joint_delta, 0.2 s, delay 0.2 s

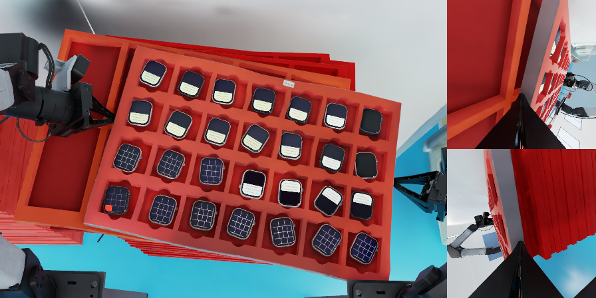R joints -44 130 44 -42 -59 -40, 221 -322 -42, 36 84 -40, -21 -35 -91, 0. L joints 5 107 53 -31 43 -7, 316 225 13, 13 -66 -74, 13 -72 68, 0. Camera -2 0 850, 30 1 -95, 3 -100 0

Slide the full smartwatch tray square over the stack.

R551502484404414503500 L540499497417681505500
